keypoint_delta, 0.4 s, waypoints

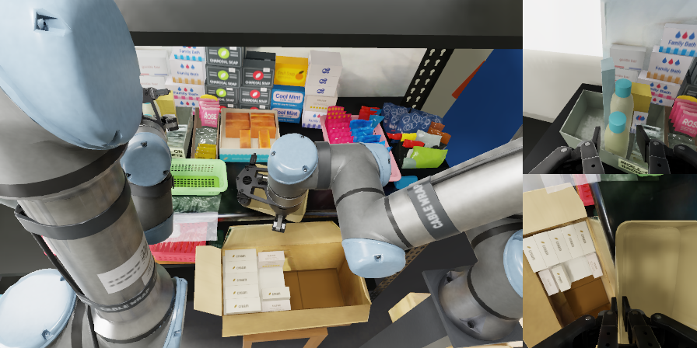R 87 679 425, 6 96 27, 21 -28 94, 10. L -244 552 587, -29 50 82, 94 0 33, 47. Camera 725, 4 78 62, 100 -6 0

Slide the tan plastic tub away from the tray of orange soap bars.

R504502494494497510484502492 L500500500496500498504500501
